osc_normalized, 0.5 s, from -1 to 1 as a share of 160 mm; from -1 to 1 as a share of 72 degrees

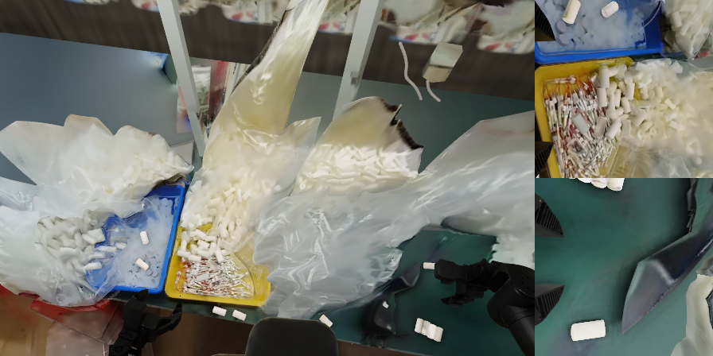R 314 -510 43, 1 14 -99, 99 -17 -1, 49. L 270 328 116, 79 -23 -56, -29 -96 -2, 94. Camera 22 35 1252, 49 1 -87, 2 -100 0

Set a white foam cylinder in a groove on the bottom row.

[0.489, 0.125, 0.035, -0.107, -0.002, 0.097, -0.06, 0.000, 0.000, 0.000, 0.000, 0.000, 0.000, -1.00]
